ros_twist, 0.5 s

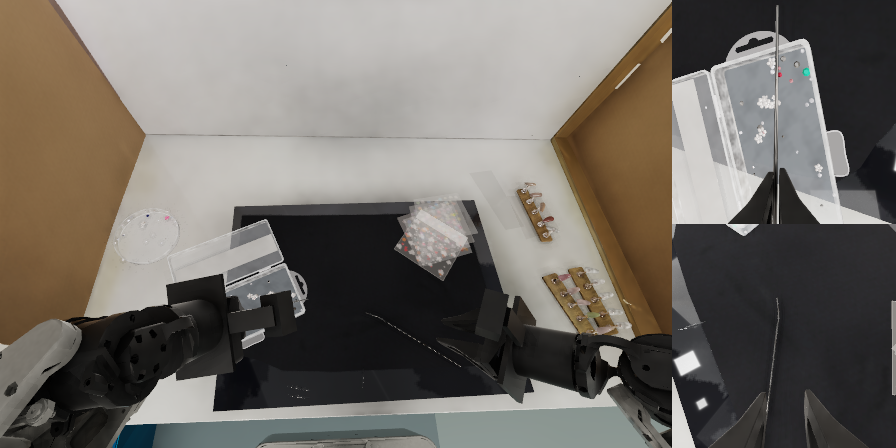R 361 -100 66, 32 62 -72, 89 -45 2, 23. L 392 187 65, 34 -22 -91, -93 -18 -31, 4. Camera 297 84 508, 46 -7 -88, -3 -100 6

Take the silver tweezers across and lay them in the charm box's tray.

right_twist: {linear: {x: -0.004, y: -0.002, z: -0.004}, angular: {x: -0.01, y: 0.00, z: 0.00}}
right_gripper: {position: 0.024}
left_twist: {linear: {x: -0.011, y: 0.046, z: -0.024}, angular: {x: -0.12, y: 0.61, z: 0.04}}
left_gripper: {position: 0.000}
